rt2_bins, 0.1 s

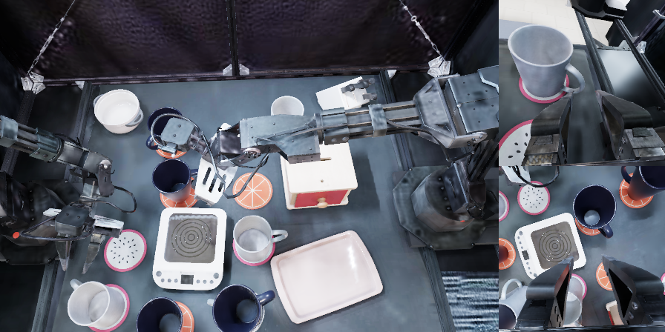R 21 66 181, 12 45 -88, 94 -33 -4, 38. L -121 341 78, -84 27 -47, 14 95 28, 29. Camera -285 -27 839, 45 0 -89, -3 -100 -2

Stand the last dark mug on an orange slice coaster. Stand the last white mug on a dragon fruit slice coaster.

0 117 124 130 124 130 130 97 131 120 130 128 128 132 129
